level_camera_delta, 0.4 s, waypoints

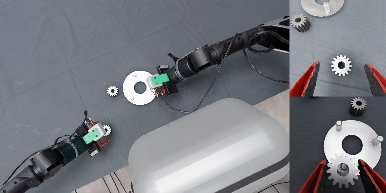R 40 838 143, -61 76 -23, -35 1 94, 42. L -153 837 -20, 53 76 37, 57 0 -82, 67. Camera 900, 0 99 13, 100 0 0

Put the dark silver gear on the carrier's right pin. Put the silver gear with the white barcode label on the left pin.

R501502500500500499485 L500503499499499501501
